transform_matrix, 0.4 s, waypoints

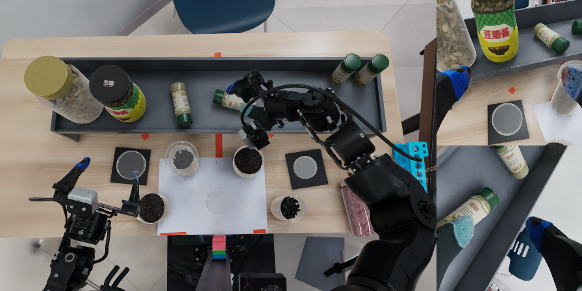R 387 -45 216, 36 70 -62, 38 50 78, 56. L 246 219 227, 95 -24 -20, -26 -96 -7, 94. Camera 153 -7 848, 20 0 -98, -3 -100 -1
right matrix: -0.853 0.380 0.358 0.387 0.515 0.495 0.700 -0.045 0.089 0.781 -0.618 0.216; gripper: 0.056
left matrix: 0.175 -0.262 0.949 0.246 -0.118 -0.963 -0.244 0.219 0.977 -0.069 -0.200 0.227; gripper: 0.094

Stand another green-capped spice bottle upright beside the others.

right matrix: -0.973 0.125 0.192 0.376 0.214 0.798 0.563 0.008 -0.083 0.589 -0.804 0.205
left matrix: 0.328 -0.370 0.869 0.221 -0.175 -0.928 -0.328 0.221 0.928 -0.045 -0.370 0.215; gripper: 0.095
